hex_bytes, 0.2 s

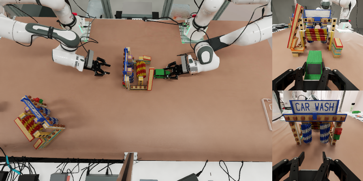R -197 836 446, 87 50 -1, -1 0 -100, 60. L 216 873 440, -92 40 0, 0 -1 100, 51. Camera 935, 0 95 32, 100 0 0

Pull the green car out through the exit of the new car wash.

80080080080080080051B7E98037B78018037F0E16
